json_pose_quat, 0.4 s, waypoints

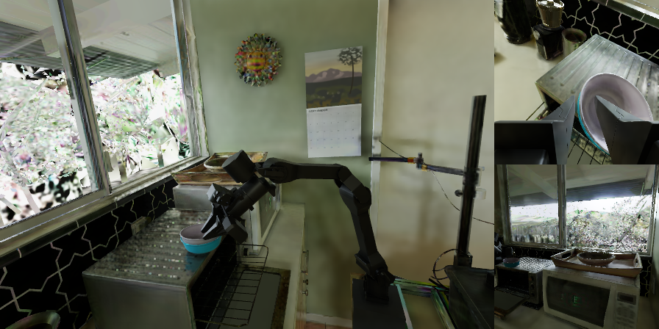R 430 289 325, 67 45 -59, 64 -75 17, 24. Camera 103 763 624, 38 -90 -22, -93 -37 -7
{"arm": {"position": [0.430, 0.289, 0.325], "rotation": [0.085, -0.823, -0.344, -0.444], "gripper": 0.024}}

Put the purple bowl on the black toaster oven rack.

{"arm": {"position": [0.436, 0.296, 0.309], "rotation": [0.086, -0.823, -0.345, -0.443], "gripper": 0.025}}
